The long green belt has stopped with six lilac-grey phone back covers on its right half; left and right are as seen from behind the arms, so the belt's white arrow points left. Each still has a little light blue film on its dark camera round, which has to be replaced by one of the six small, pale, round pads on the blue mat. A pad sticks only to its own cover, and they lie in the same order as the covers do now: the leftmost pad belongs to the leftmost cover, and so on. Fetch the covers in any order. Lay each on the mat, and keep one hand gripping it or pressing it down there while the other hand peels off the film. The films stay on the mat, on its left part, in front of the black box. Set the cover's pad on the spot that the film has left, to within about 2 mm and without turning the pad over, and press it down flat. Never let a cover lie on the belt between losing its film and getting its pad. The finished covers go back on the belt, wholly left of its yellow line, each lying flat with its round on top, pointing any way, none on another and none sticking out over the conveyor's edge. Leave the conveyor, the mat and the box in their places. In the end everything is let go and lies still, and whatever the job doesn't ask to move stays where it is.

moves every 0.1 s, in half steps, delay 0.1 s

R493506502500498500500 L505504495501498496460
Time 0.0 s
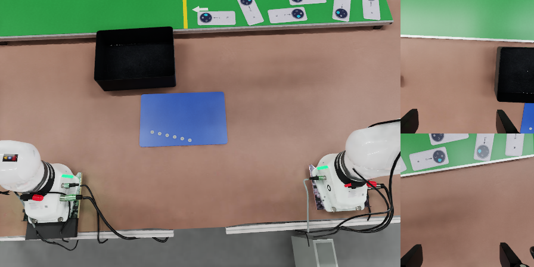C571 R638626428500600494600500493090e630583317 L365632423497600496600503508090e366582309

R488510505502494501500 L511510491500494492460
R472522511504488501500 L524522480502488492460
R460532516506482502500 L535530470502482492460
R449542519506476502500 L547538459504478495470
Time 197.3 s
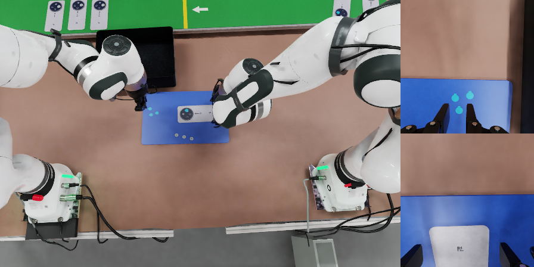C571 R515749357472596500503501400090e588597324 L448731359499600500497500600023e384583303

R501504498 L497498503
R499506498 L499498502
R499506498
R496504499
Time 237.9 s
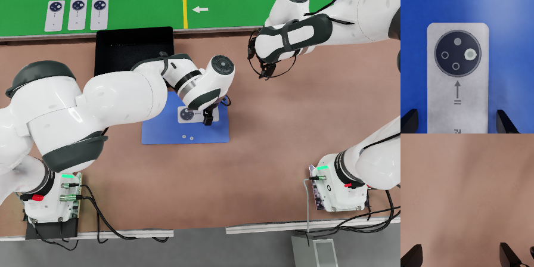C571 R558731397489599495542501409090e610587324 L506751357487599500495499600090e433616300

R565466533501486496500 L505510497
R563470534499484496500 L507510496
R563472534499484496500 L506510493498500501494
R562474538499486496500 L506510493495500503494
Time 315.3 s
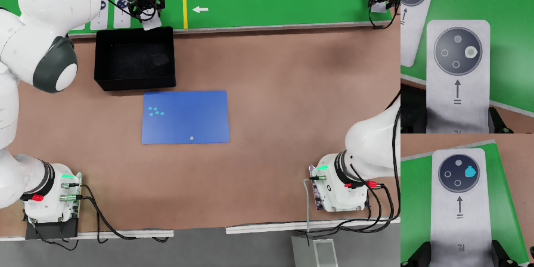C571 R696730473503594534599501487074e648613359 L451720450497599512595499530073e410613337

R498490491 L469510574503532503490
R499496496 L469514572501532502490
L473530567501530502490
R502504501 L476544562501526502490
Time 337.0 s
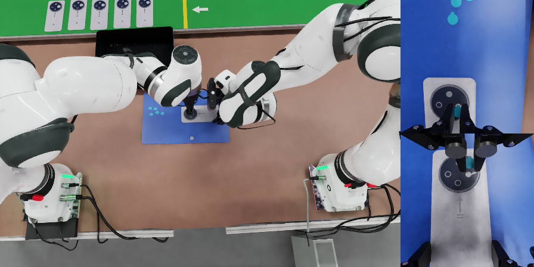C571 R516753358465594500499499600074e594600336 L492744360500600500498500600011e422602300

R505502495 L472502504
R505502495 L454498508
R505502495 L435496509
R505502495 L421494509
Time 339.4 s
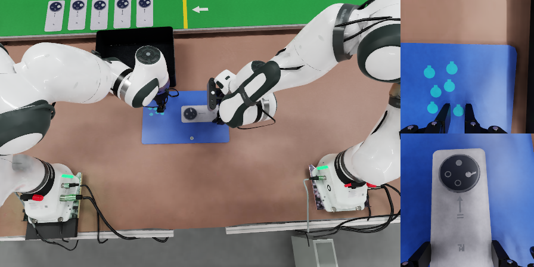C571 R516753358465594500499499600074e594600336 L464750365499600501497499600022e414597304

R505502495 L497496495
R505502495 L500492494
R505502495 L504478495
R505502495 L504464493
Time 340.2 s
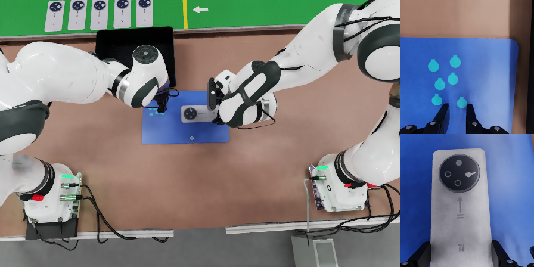C571 R516753358465594500499499600074e594600336 L468747363503600501498499600023e412595302

R505502495 L539480434498500506500
R505502495 L539482436500500506500
R505502495 L540482441500500506500
R505502495 L543482444500498506500
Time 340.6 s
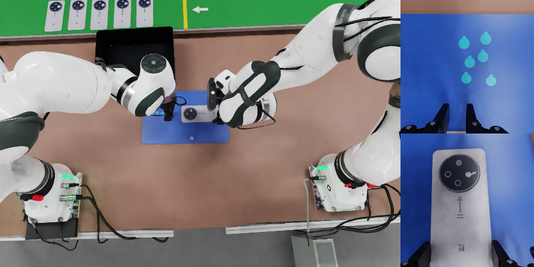C571 R516753358465594500499499600074e594600336 L474746354503600500498500600023e412595299

R505502495 L545480444500498506500
R505502495 L547482445500498506500
R505502495 L549484445500498506500
R505502495 L549486445500498506500
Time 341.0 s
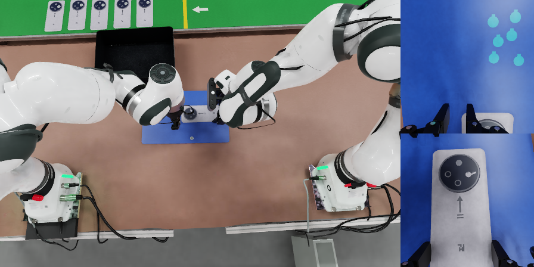C571 R516753358465594500499499600074e594600336 L481744345503600500498500600023e413594295

R505502495 L551486446502498507500
R505502495 L547490451502498509500
R505502495 L535492466504498509500
R505502495 L530500475504500509500
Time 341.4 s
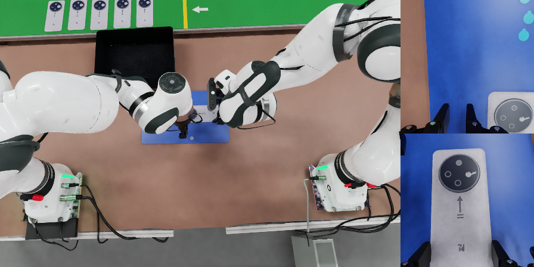C571 R516753358465594500499499600074e594600336 L488743336504600498498502600023e413595292

R505502495 L526506482506498510500
R505502495 L523510486506498510500
R505502495 L520510489506498510500
R505502495 L516516494506498508500
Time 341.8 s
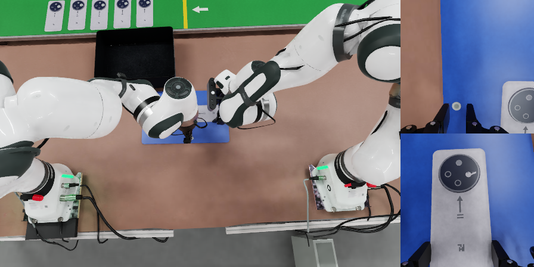C571 R516753358465594500499499600074e594600336 L492742331504600498498502600023e414595290

R505502495 L513518499506498508500
R505502495 L510522501506498508500
R505502495 L512522503506498508500e529524477
R505502495 L512522503505498505500e529524477
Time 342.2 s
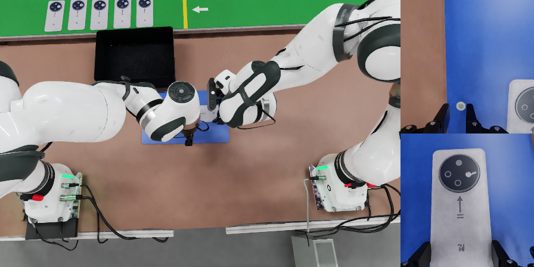C571 R516753358465594500499499600074e594600336 L492744330502600498499502600023e416597289

R505502495 L511522505505498505500
R505502495 L511516505505498505500
R505502495 L512510508505498504500
R505502495 L512506510
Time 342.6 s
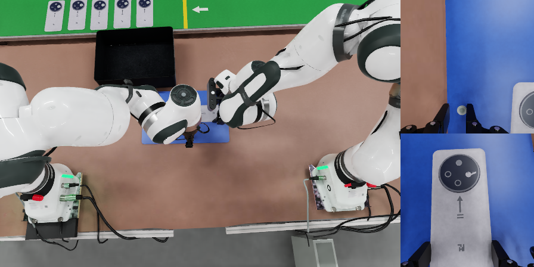C571 R516753358465594500499499600074e594600336 L492747329501600499498501600023e418598288

R505502495 L512502508
R505502495 L510502507
R505502495 L510502507
R505502495 L509504505
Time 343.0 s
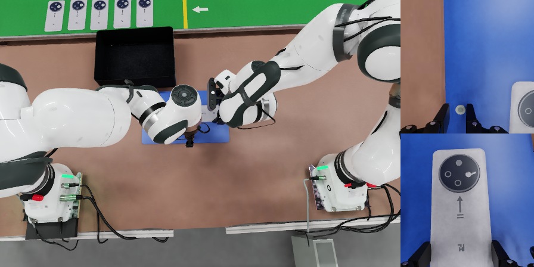C571 R516753358465594500499499600074e594600336 L493747330501600500498500600023e419598288

R505502495 L506504502
R505502495 L502504501
R505502495
R505502495
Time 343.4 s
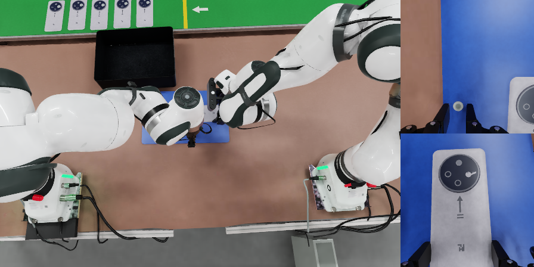C571 R516753358465594500499499600074e594600336 L494747331501600501498499600023e420599286

R505502495 L496498499
R505502495 L496496499
R505502495 L499496498
R505502495
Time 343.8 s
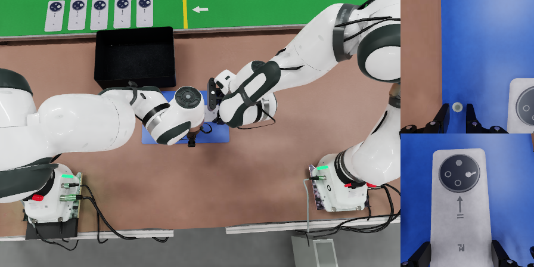C571 R516753358465594500499499600074e594600336 L494748331500600501497499600023e420600286

R505502495
R505502495
R505502495
R505502495 L499504498496502499500
R505502495 L499510498
R505502495 L499510498
R505502495 L498512499
R505502495 L500516500
R505502495 L500516500
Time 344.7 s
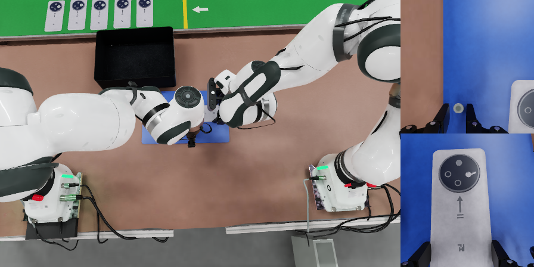C571 R516753358465594500499499600074e594600336 L494748330500600500496500600023e420600287

R505502495 L500518500
R505502495 L499518502
R505502495 L499518504
R505502495 L501518504
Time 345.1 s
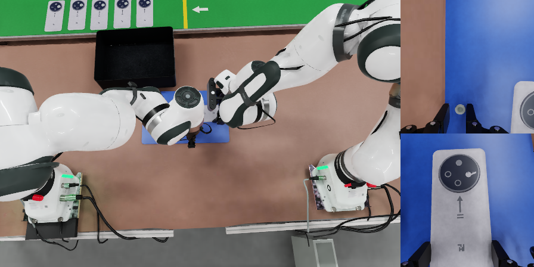C571 R516753358465594500499499600074e594600336 L493748330500600499496501600023e420600287

R505502495 L501516504
R505502495 L503514505
R505502495 L503514505
R505502495 L503514505
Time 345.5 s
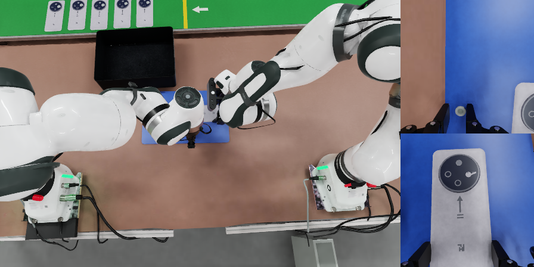C571 R516753358465594500499499600074e594600336 L493749330500600499496501600023e421600287

R505502495 L502512507
R505502495 L504510507
R505502495 L505504505
R505502495 L506500502
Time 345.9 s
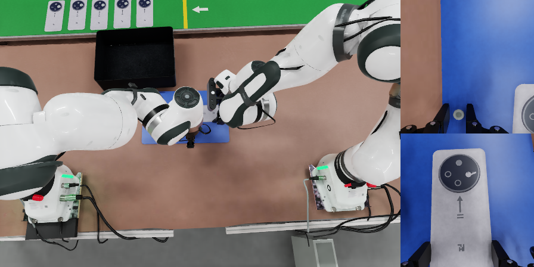C571 R516753358465594500499499600074e594600336 L493750330500600499498501600023e421601288

R505502495
R505502495
R505502495
R505502495
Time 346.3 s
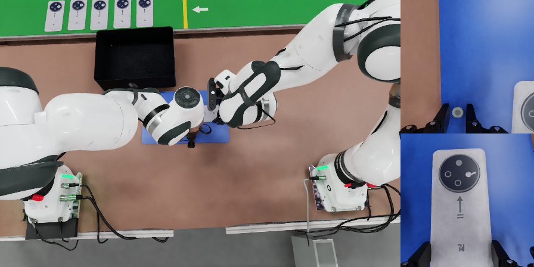C571 R516753358465594500499499600074e594600336 L494751331501600499498501600023e422601288

R505502495
R505502495
R505502495 L500500500499498502481
R505502495 L500500500499498502481
R505502495 L498496499498498501482
R505502495 L498492499498498501493
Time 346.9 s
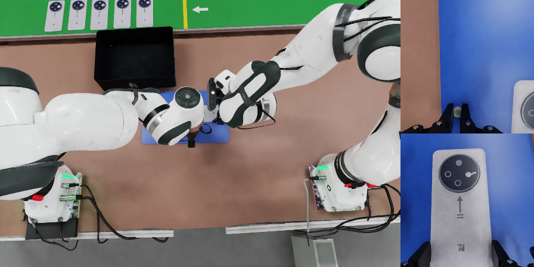C571 R516753358465594500499499600074e594600336 L494750331501600499498501600012e422601288

R505502495 L496476505499498502493
R505502495 L497460512501500502493
R505502495 L493458533
R505502495 L488458549
R505502495 L485462562
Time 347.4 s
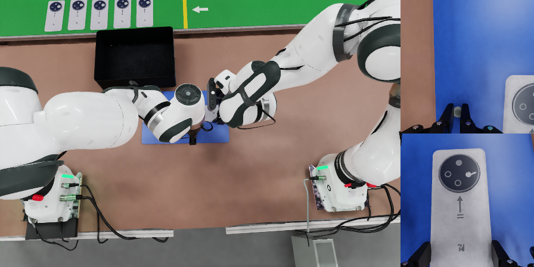C571 R516753358465594500499499600074e594600336 L495749334502600500497500600012e422601288

R505502495 L482464572
R505502495 L480468578
R505502495 L482472580
R505502495 L482474580
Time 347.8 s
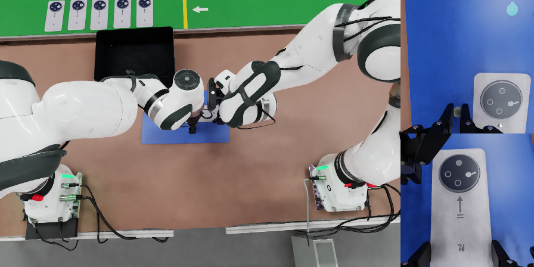C571 R516753358465594500499499600074e594600336 L495745345502600500496500600012e421601292

R505502495 L484478572501504504490
R505502495 L486484556500504506490
R505502495 L486492548502504507490
R505502495 L489500540502504507490
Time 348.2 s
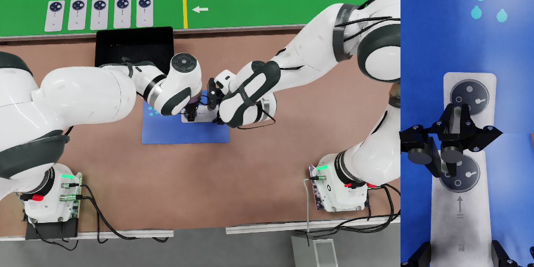C571 R516753358465594500499499600074e594600336 L494743354503600499496501600012e421601296

R505502495 L489504538502504507490
R505502495 L487504532502504507490
R505502495 L489508524500504506490
R505502495 L489510516500504506490
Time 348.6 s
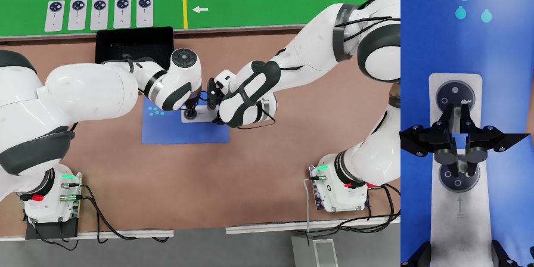C571 R516753358465594500499499600074e594600336 L493744358503600500496500600012e422603297

R505502495 L491512510498504506490
R505502495 L494512507498504506490
R505502495 L495510505
R505502495 L495510503
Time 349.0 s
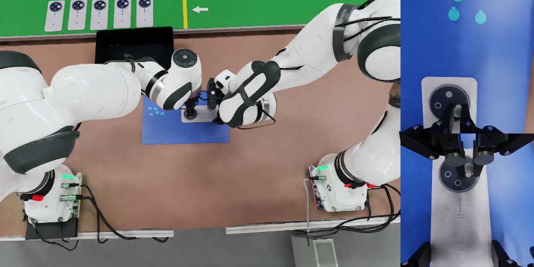C571 R516753358465594500499499600074e594600336 L493746360501600501497499600012e424604298

R505502495 L495506503
R505502495 L495502503
R505502495 L497498503
R505502495 L497494503
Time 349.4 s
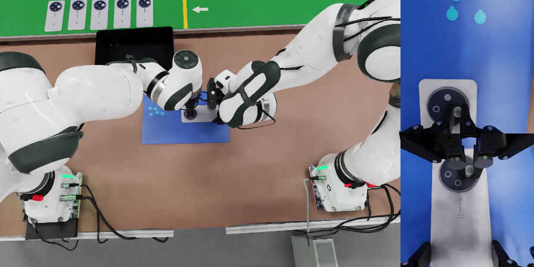C571 R516753358465594500499499600074e594600336 L493748360500600501497499600012e425605298

R505502495 L498494501
R505502495 L496494501
R505502495 L496496499
R505502495 L496496499
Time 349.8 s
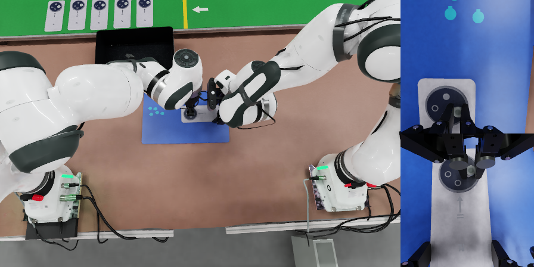C571 R516753358465594500499499600074e594600336 L493748360500600500497500600012e425605298

R505502495 L496496499
R505502495 L496496499
R505502495 L496498499
R505502495 L498498499
R505502495
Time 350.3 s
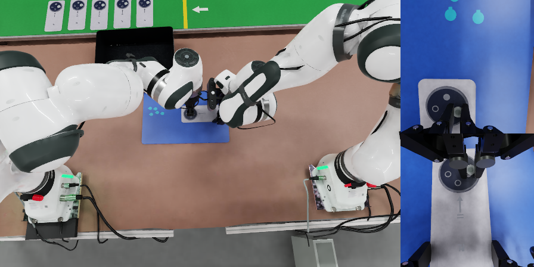C571 R516753358465594500499499600074e594600336 L493748360500600500498500600012e425605298

R505502495
R507502496
R507502496
R505502495
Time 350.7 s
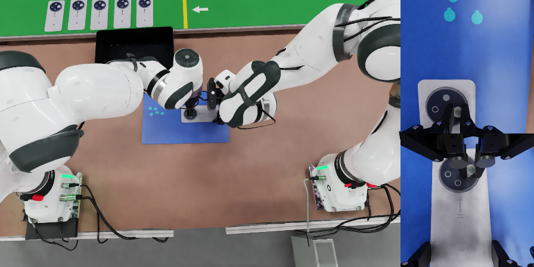C571 R516753358465594500499499600074e594600336 L492748360500600500498500600012e425605298

R507502496 L498500499
R507502496 L500504500
R505502495 L500506500
R505502495 L501506498
R507502496 L500506500
R507502496 L500508500
R505502495 L500508500
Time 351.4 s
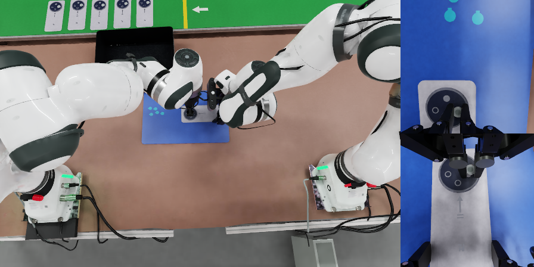C571 R516753358465594500499499600074e594600336 L492748360499600500498500600012e425605299

R505502495 L500508500
R505502495 L499510502
R505502495 L499510502
R505502495 L499510502
R507502496 L499510502
R507502496 L501510502
R505502495 L501510504
R507502496 L501510504
R507502496 L501508504
R507502496 L501506502
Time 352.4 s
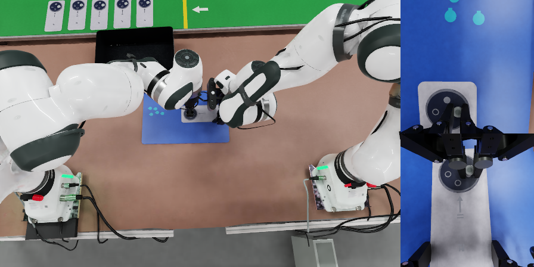C571 R516753358465594500499499600074e594600336 L492749360499600500498500600012e425606299

R505502495 L501506502
R505502495 L499504502
R505502495
R505502495
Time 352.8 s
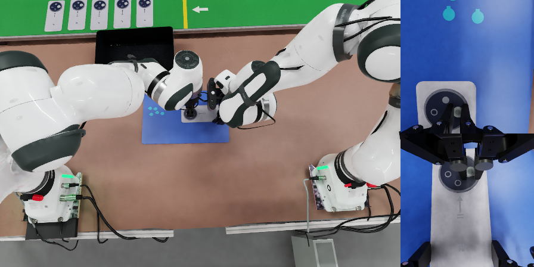C571 R516753358465594500499499600074e594600336 L492749360500600500499500600012e425606299

R507502496
R507502496
R507502496
R505502495
R505502495
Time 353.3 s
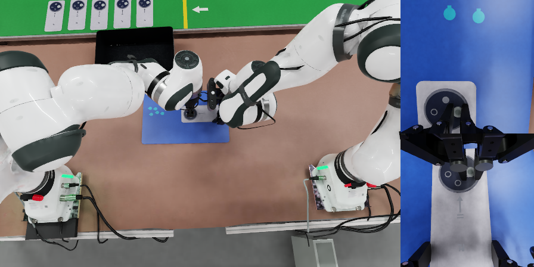C571 R516753358465594500499499600074e594600336 L492749360500600500498500600012e425606299

R507502496 L500500500500500500516
R507502496 L500500500500500500516
R507502496 L500498500500500500516
R505502495 L499498504502502501505
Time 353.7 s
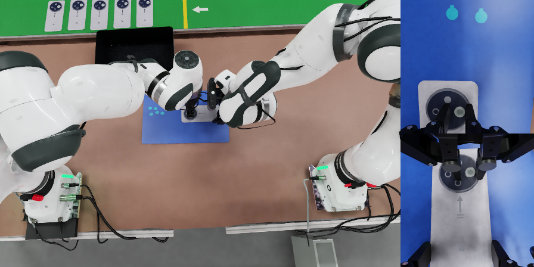C571 R516753358465594500499499600074e594600336 L493749360500600500497500600025e425606299

R505502495 L499496504
R505502495 L499494502
R505502495 L501488498
R505502495 L503484497
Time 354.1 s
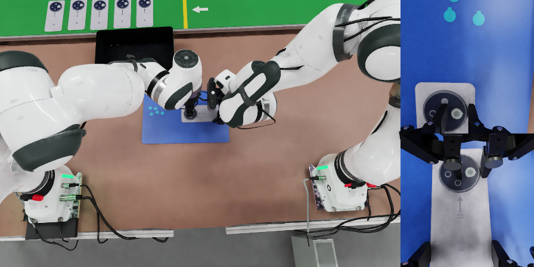C571 R516753358465594500499499600074e594600336 L492749361500600500497500600027e426606299

R505502495 L504480495
R505502495 L505476491
R505502495 L505478489
R505502495 L506478487
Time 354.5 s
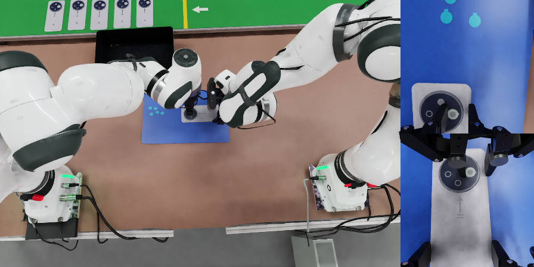C571 R516753358465594500498499600074e594600336 L492749362500600501496499600027e425606299

R505502495 L506480487
R505502495 L504480487
R505502495 L504480487
R505502495 L503480488
R505502495 L501482490
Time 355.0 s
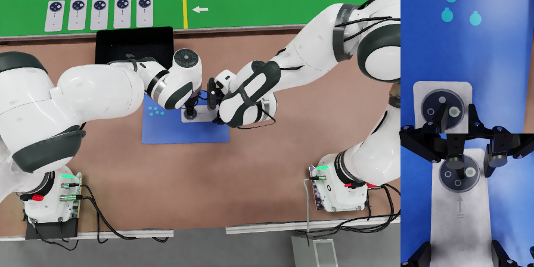C571 R516753358465594500498499600074e594600336 L492748361500600501497499600027e425606298

R505502495 L496488493
R505502495 L493492496
R505502495 L492498498
R505502495 L492502500
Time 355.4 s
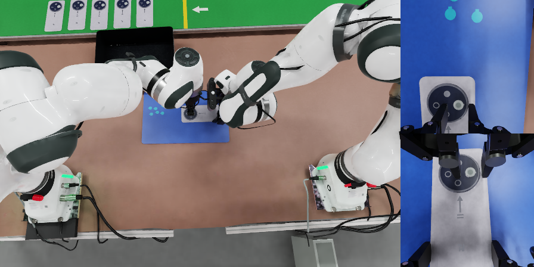C571 R516753358465594500498499600074e594600336 L493746360500600501499499600027e424605298

R505502495 L494504498
R505502495 L498504499
R505502495
R505502495
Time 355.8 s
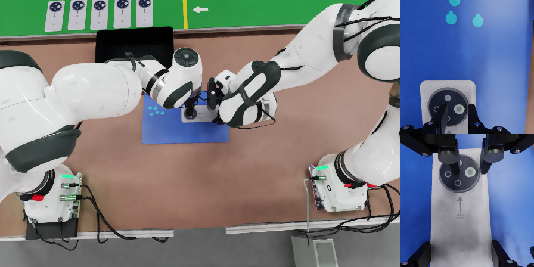C571 R516753358465594500498499600074e594600336 L492746360499600500499500600027e424604298

R505502495
R505502495
R505502495
R505502495
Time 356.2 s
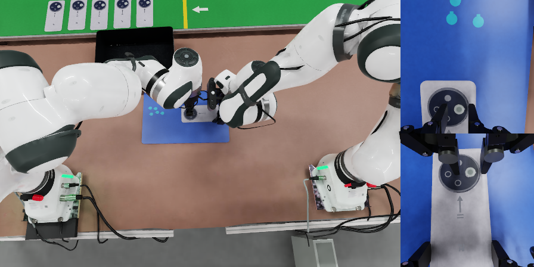C571 R516753358465594500498499600074e594600336 L492746360499600500498500600027e424604298

R505502495
R505502495
R505502495
R505502495 L504500501501500498473
R505502495 L504502501501498498473
R505502495 L503504503499498498474
R505502495 L501508502498498499492
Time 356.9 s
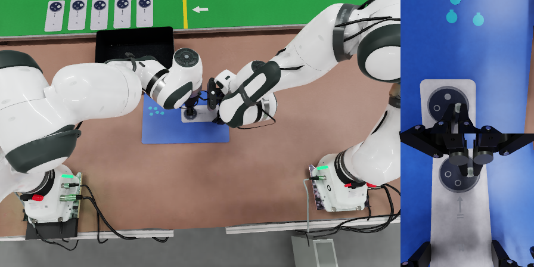C571 R516753358465594500498499600074e594600336 L492746360500600501498499600000e424604298

R505502495 L499512502
R505502495 L499514502
R505502495 L501516502
R505502495 L501518502
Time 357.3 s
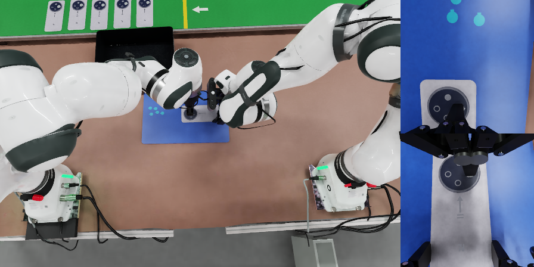C571 R516753358465594500498499600074e594600336 L492747360500600500498500600001e424604298

R505502495 L501518502
R505502495 L501520504
R505502495 L501520504
R505502495 L499522504
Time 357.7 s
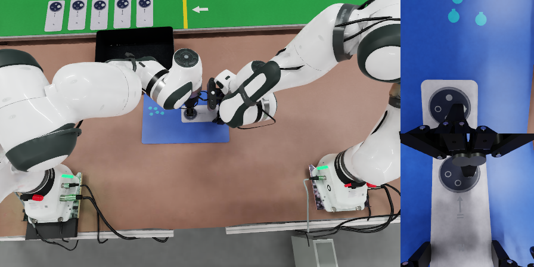C571 R516753358465594500498499600074e594600336 L492747360500600500498500600001e424605299

R505502495 L498522506
R505502495 L498522506
R505502495 L498522506
R505502495 L500520506
R505502495 L500520506
R505502495 L501518504
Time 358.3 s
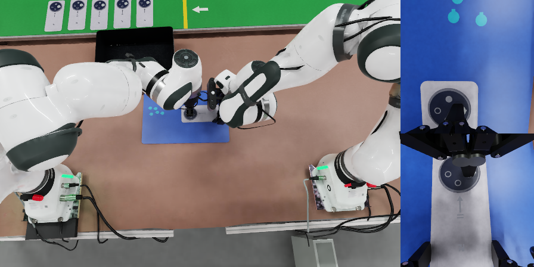C571 R516753358465594500498499600074e594600336 L492748360500600500498500600001e424605299

R505502495 L505508504
R505502495 L508496502
R505502495 L508488502
R505502495 L508482502
R505502495 L508476502501500498530
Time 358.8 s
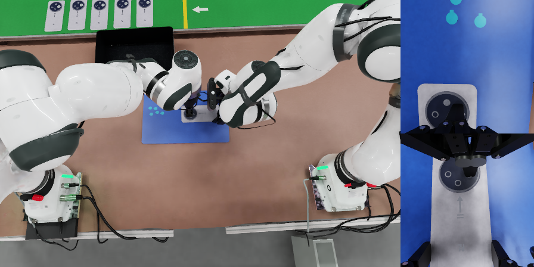C571 R516753358465594500498499600074e594600336 L491749360499600500497500600001e425605299

R505502495 L508472502501500498530
R505502495 L506470502501500498540
R505502495 L502470499498502499540
R505502495 L501472496498502499540
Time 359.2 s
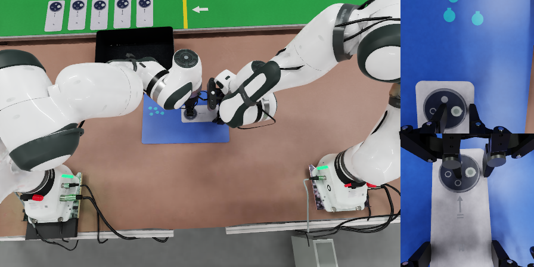C571 R516753358465594500498499600074e594600336 L492748361500600501497499600036e425605299

R505502495 L500474494498502499540
R505502495 L500476492498502499535
R505502495 L500476492498502499521
R505502495 L500476492498502499508
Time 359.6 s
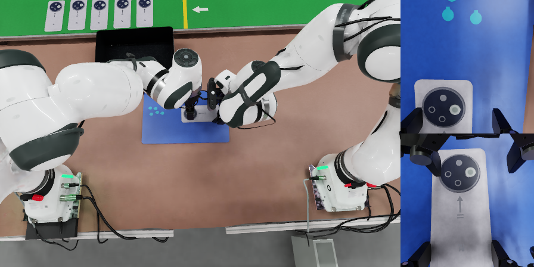C571 R516753358465594500498499600074e594600336 L493748361500600501497499600086e425605299

R505502495 L498478491
R505502495 L494484490
R505502495 L491492493
R505502495 L491498495
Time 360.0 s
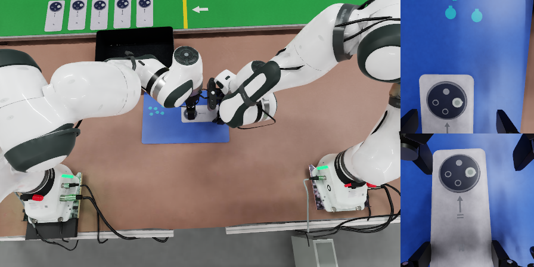C571 R516753358465594500498499600074e594600336 L494744361501600500497500600090e423604298

R505502495 L492504498
R505502495 L494504500
R505502495 L498502501
R505502495
